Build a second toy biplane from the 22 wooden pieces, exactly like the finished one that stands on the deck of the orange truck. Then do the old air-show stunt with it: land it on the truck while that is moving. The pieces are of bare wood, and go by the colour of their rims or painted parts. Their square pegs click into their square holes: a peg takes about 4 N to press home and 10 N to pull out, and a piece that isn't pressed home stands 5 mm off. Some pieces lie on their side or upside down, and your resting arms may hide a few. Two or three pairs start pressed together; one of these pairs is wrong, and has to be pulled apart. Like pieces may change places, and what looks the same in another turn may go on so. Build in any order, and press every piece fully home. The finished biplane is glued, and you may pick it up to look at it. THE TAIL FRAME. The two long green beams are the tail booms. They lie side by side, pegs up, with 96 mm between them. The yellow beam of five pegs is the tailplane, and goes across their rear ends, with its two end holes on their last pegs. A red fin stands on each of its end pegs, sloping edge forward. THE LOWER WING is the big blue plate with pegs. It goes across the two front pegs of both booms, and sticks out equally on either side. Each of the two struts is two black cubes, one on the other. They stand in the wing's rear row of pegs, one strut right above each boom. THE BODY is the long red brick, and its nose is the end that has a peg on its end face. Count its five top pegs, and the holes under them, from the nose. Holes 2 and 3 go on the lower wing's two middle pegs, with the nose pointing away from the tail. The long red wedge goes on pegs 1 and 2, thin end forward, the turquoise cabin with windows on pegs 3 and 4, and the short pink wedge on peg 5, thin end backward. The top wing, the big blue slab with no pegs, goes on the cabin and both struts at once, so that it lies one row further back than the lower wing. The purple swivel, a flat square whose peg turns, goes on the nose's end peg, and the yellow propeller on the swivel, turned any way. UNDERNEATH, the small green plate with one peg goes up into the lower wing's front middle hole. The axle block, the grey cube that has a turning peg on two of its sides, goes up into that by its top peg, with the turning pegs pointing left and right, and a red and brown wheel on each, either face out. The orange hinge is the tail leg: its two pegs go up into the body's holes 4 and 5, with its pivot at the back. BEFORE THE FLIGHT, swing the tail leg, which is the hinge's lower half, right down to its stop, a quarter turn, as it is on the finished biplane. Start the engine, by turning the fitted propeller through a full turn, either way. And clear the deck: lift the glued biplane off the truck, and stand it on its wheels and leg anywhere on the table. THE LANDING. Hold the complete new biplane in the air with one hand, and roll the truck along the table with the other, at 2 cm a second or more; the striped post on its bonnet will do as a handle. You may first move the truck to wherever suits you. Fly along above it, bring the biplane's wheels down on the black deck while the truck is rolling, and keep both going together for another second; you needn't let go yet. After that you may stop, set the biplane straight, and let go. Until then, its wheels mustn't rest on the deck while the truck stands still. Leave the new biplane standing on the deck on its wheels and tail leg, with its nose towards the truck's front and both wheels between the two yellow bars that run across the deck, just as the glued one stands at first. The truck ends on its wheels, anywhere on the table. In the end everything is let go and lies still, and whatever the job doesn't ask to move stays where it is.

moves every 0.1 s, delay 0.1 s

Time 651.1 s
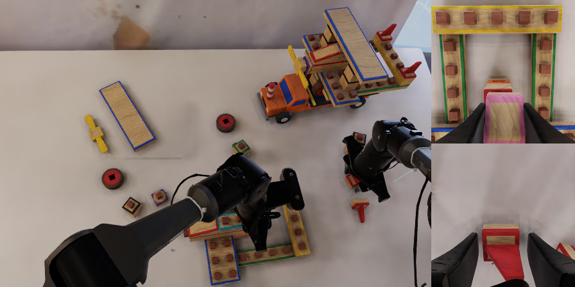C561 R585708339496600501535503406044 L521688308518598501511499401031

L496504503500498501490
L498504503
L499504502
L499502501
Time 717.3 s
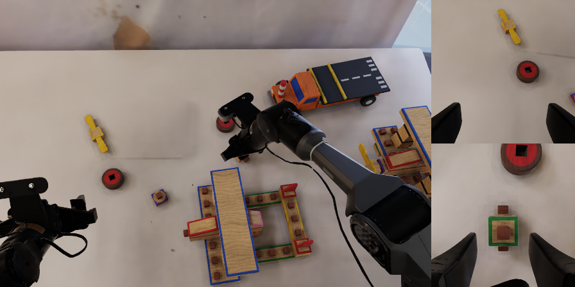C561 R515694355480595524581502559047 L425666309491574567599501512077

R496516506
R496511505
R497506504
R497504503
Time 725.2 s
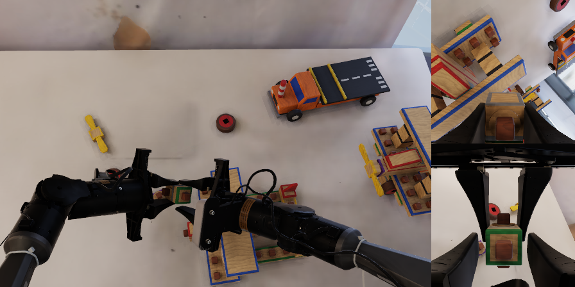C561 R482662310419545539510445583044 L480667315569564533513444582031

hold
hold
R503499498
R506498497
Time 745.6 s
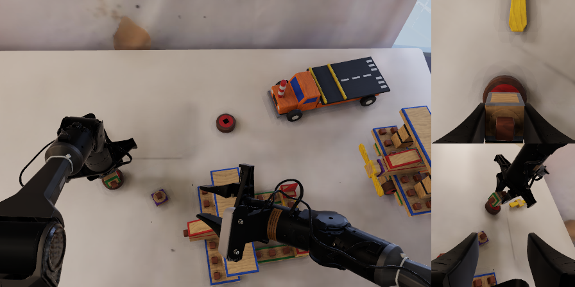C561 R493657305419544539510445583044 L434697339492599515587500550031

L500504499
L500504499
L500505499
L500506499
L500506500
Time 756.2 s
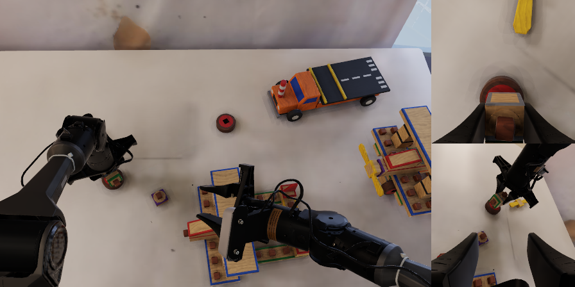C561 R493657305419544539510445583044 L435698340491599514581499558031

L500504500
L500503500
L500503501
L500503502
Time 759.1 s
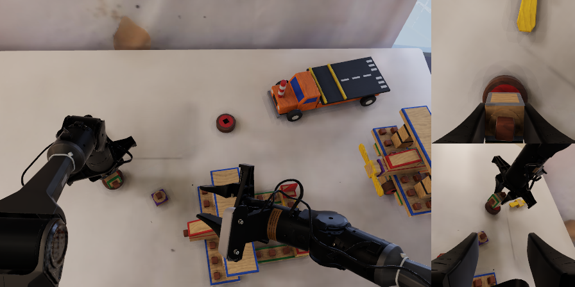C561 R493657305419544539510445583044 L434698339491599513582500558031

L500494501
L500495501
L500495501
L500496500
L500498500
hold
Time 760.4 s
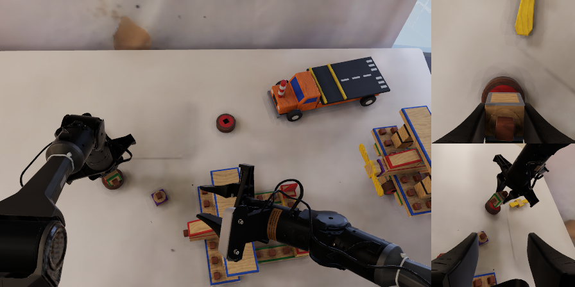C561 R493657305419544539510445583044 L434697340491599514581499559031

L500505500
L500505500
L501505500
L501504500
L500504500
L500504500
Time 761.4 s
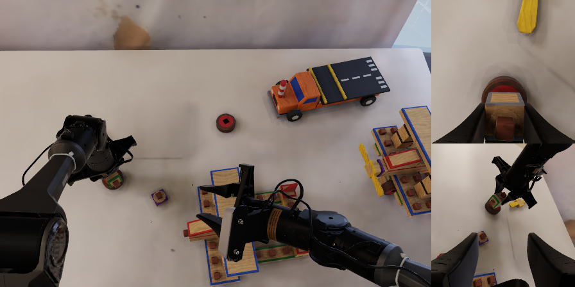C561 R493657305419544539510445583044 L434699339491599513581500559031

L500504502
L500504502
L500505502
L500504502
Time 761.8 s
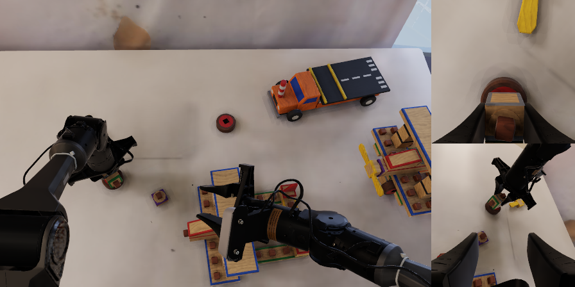C561 R493657305419544539510445583044 L434700339491599512581500559031

L500502501
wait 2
L500507496498500500490
L500514492496499500490
L500520486494499500490
L500526481491499500490
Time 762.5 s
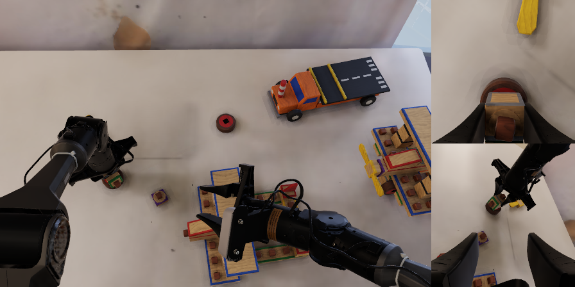C561 R493657305419544539510445583044 L434701340491599512580500559031

L500524481491499500490
L500521482491499500490
L500513488495500500490
L500506495498500500490
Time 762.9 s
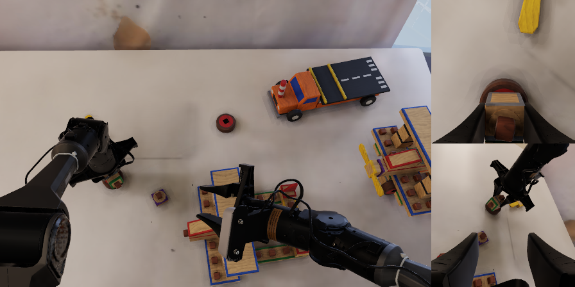C561 R493657305419544539510445583044 L434701340490599512580500560031

L500503498499500500490
L500499501501501500490
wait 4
L500499500500500500536
L500498500500500500536
L502485499500500500529
L504472498500499500509
L521459511506490491500
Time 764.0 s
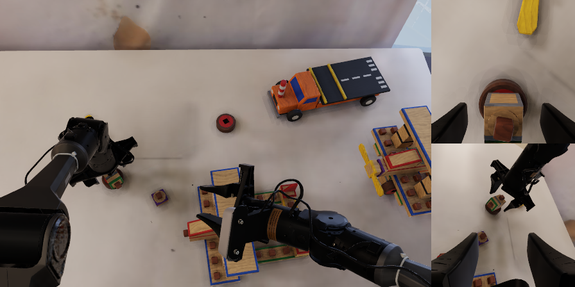C561 R493657305419544539510445583044 L435700340490599513580500560066

L538452524510481483500
L555457535512471473500
L565464540511466467500
L570473540505464463500
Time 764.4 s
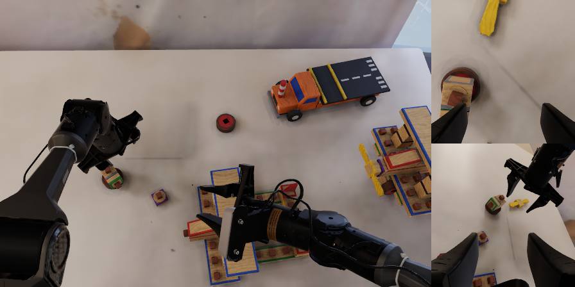C561 R493657305419544539510445583044 L446687349503597524565479573066

L572481541500463460500
L573490539494463459500
L573497537490463458500
L570509533484464460500
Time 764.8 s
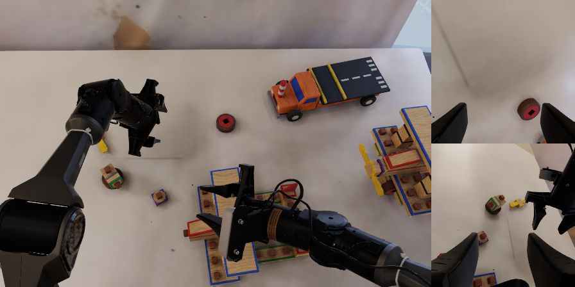C561 R493657305419544539510445583044 L470683362530590532516462591066

L568517531479464461500
L560527525478469466500
L552532520479474472500
L537527514486483482500
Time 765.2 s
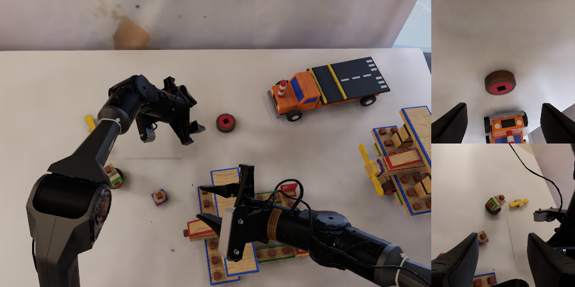C561 R493657305419544539510445583044 L491691372551581530468485594066

L526519511492491489500
L515506507497496494500
L508498505499498496500
L505494502500499497500
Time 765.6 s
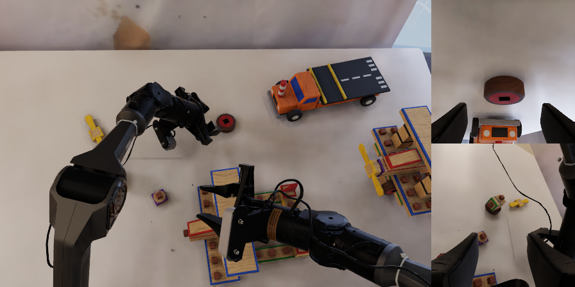C561 R493657305419544539510445583044 L498699375556578528458497590066

L505494502
L504494501
L504494501
L504495501
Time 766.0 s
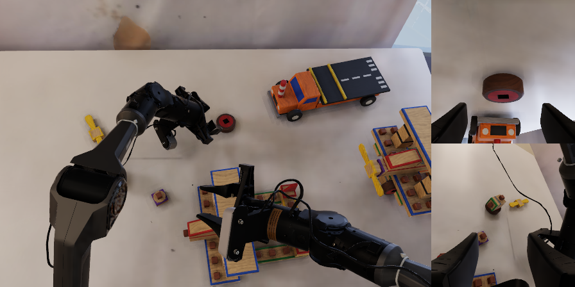C561 R493657305419544539510445583044 L498699375556577529457497590066

L503497500
L502499499
L501501498
hold
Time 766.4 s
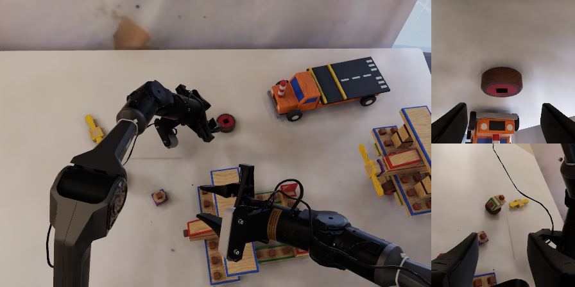C561 R493657305419544539510445583044 L499697376557576530456497590066

hold
L507509502
L514518505
L518523508
L518524509
L514519510
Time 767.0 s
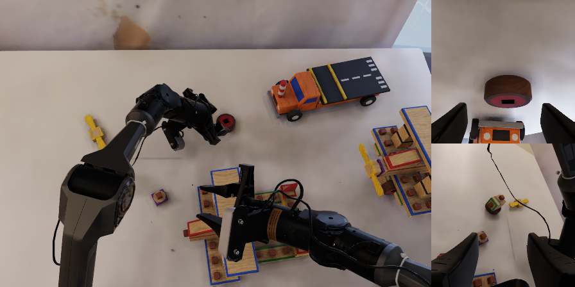C561 R493657305419544539510445583044 L504703376558577528458499591066

L511514510
L507509508
L503505507
L500503505
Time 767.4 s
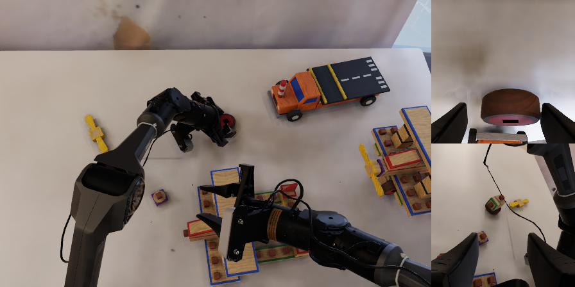C561 R493657305419544539510445583044 L508708378558577527457500590066

L499501504
L499500504
L499499504
L499500503
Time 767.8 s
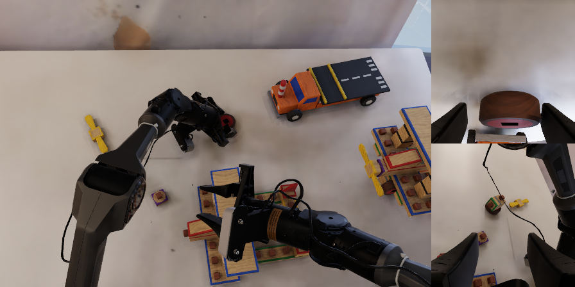C561 R493657305419544539510445583044 L508709378558577528457500590066

L498500503
L498500502
hold
hold
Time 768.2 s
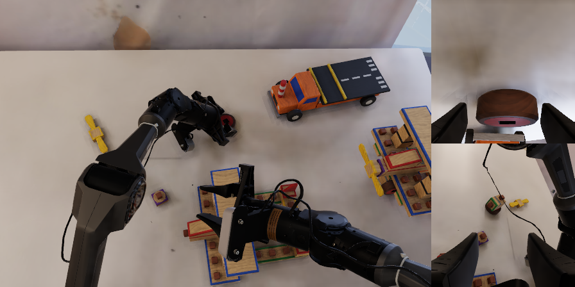C561 R493657305419544539510445583044 L508708379558577529456499590066

hold
hold
L500500500500500500460
L500500500499500500460
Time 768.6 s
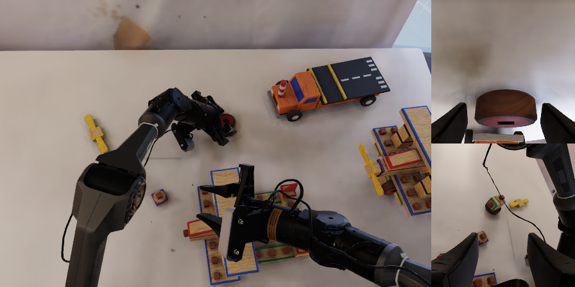C561 R493657305419544539510445583044 L508709379557577529457498590059

L500500500499500500460
L500500500499500500460
L500500499499500500460
L500500499500500499460
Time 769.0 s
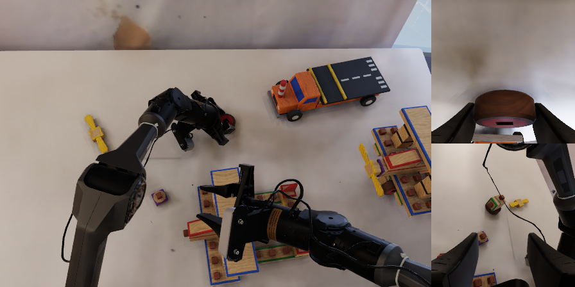C561 R493657305419544539510445583044 L508709380557577529456498590051

L496487499
L492474499500500500490
L466468494499499501490
L440467492498498503490
L420472488498498503490
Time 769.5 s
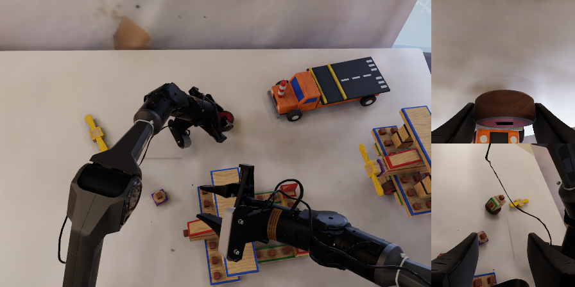C561 R493657305419544539510445583044 L504702378557577529456499590051

L414479482498498504490
L418482472499499503490
L423481465
L428480457499500500490
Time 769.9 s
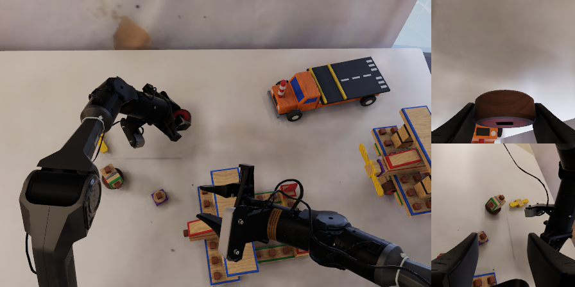C561 R493657305419544539510445583044 L476694373553580529453499588051

L432480452
L439481445499499498490
L444482440
L454487440501499497490
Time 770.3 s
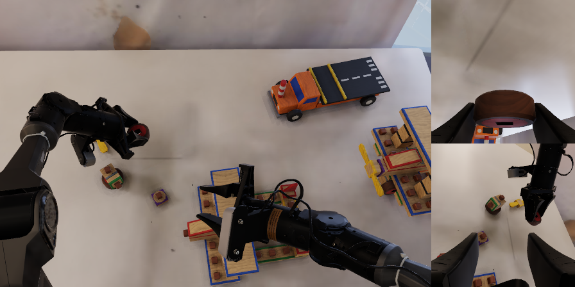C561 R493657305419544539510445583044 L453687357552580529452500588051

L461492442502499496490
L474503461502500496490
L484511479501500497490
L494509492
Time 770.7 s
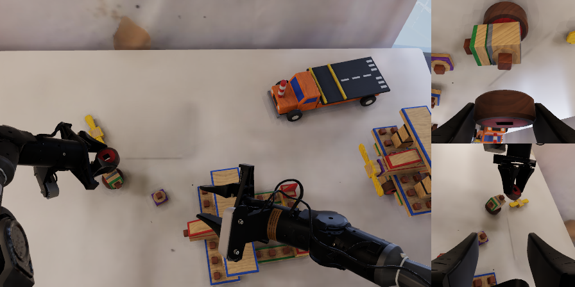C561 R493657305419544539510445583044 L439685341554578531450500587051

L499505497
L500503499
L499503499
L499503499
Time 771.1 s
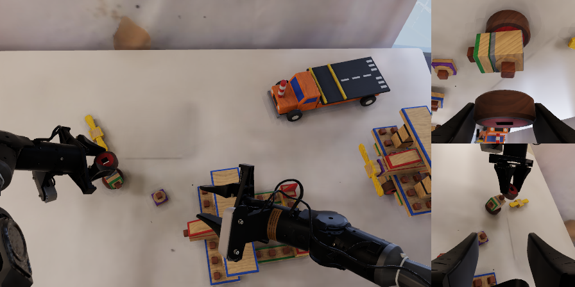C561 R493657305419544539510445583044 L439686340555578531452499588051

L500503499
L500502499
L500502499
hold
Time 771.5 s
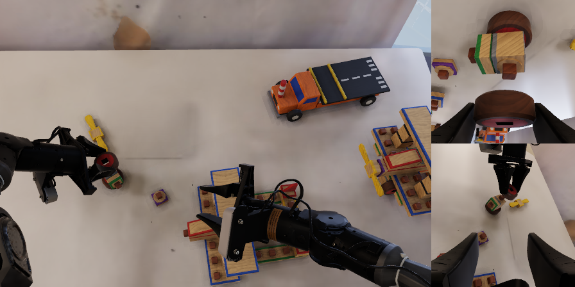C561 R493657305419544539510445583044 L439687339555577531451500587051

hold
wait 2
L497505499
L495511498501500500490
L495510499
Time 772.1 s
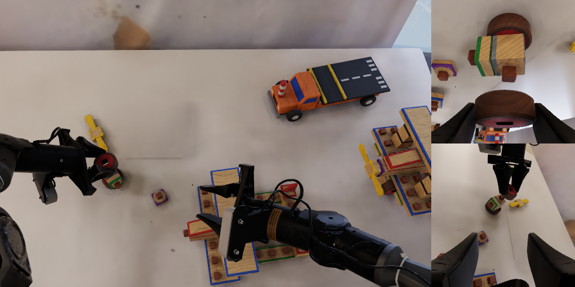C561 R493657305419544539510445583044 L439688339555577531451500587051

L497507500
L499503501
L499502500501500500490
L499502500
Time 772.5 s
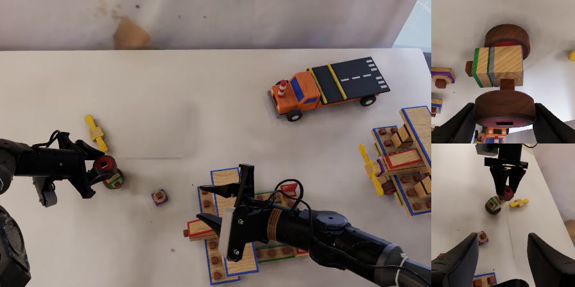C561 R493657305419544539510445583044 L438690339555577532451499587051

L499503501
L499503501
L499503501
hold
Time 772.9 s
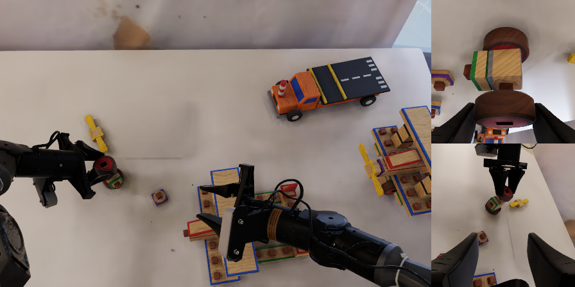C561 R493657305419544539510445583044 L437691339555577532451499587051

hold
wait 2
L500501500
L500502500
L500502500
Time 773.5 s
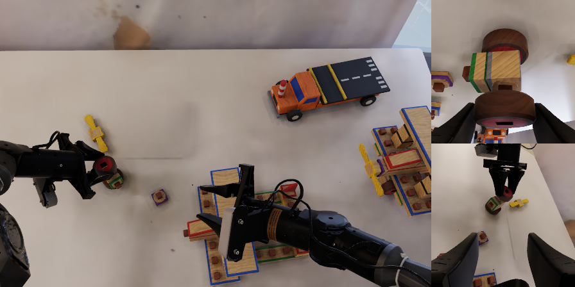C561 R493657305419544539510445583044 L437692339555577532451499587051

L500502500
L501503500
L501503501
L501504501
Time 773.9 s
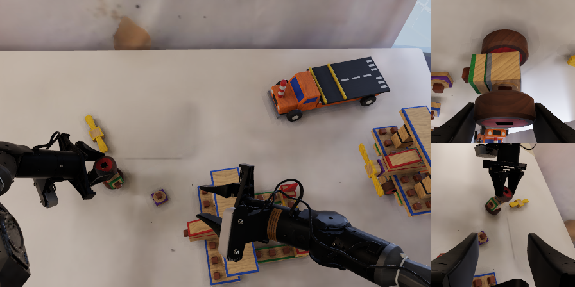C561 R493657305419544539510445583044 L437692339556576533451499587051

L501506501
L500506501
L500506500
L500506499
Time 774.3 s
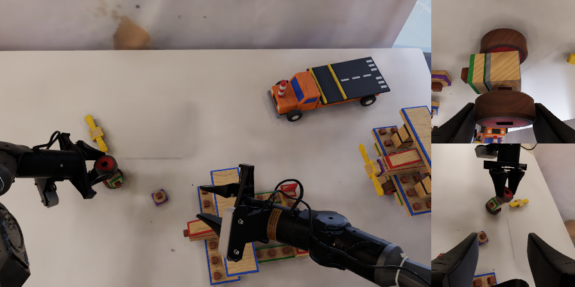C561 R493657305419544539510445583044 L438692340556576533450498587051

L500506499
L500506499
L500506499
L500505499
L500505499
L500498499
L499492500500500500490
L504489496497501500490
L509487493495502501490
L509487494496502501490
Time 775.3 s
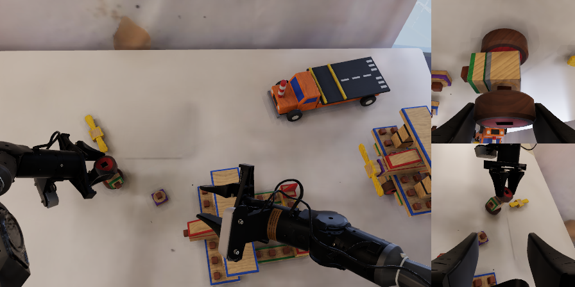C561 R493657305419544539510445583044 L437692339556577532450500586051

L508488496498503501490
L503489501502502500490
L499491503504501500490
L498492504504500500490
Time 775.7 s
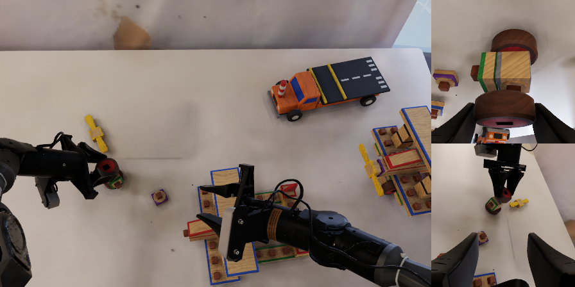C561 R493657305419544539510445583044 L439692338555578529450503587051

L499492504504500500490
L499492504503500500490
L499493502
L500493502
